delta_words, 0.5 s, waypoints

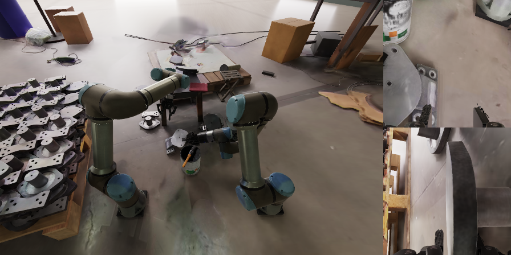R -44 858 723, -91 40 13, 41 91 5, 29. L -175 726 817, -13 83 -54, -95 -26 -19, 45. Camera 954, 0 71 71, 100 0 0

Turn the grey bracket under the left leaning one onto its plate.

R left 79 up 62 near 14 tipaway 12 cw 6 tipright 32 close 1 L tipaway 0 open 1
